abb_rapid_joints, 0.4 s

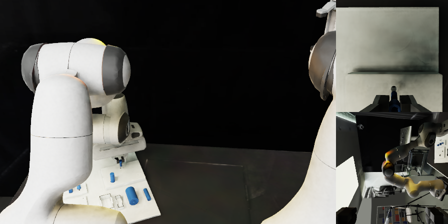R joints 7 6 -44 -95 67 32 17, 401 -310 615, -40 91 -10, 4 -10 -99, 78. L joints -2 28 1 -128 -2 157 24, 540 247 62, 0 0 -100, 37 -93 0, 11. Camera -387 31 880, 84 3 -54, 4 -100 0
T_ROB_R: MoveAbsJ [7.2,5.6,-44.0,-95.1,67.3,32.4,17.4], vmax, fine, tool0;
T_ROB_R: g_MoveTo 78.0;
T_ROB_L: MoveAbsJ [-1.6,28.0,1.4,-128.3,-2.0,156.6,24.4], vmax, fine, tool0;
T_ROB_L: g_MoveTo 11.2;

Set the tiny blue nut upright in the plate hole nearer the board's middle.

T_ROB_L: MoveAbsJ [2.0,15.8,2.9,-142.6,-2.4,158.0,29.8], vmax, fine, tool0;
T_ROB_L: g_MoveTo 0.0;
